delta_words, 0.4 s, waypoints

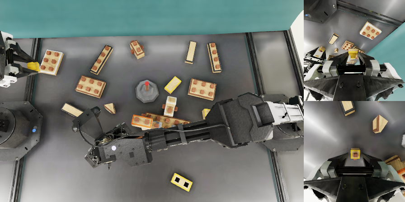R -128 680 65, -16 97 19, 74 -2 67, 50. L -369 558 282, 44 89 12, -28 2 96, 30. Camera 704, 1 96 29, 100 -1 0

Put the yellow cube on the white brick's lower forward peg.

R down 1 away 1 tipaway 0 close 43 L close 30
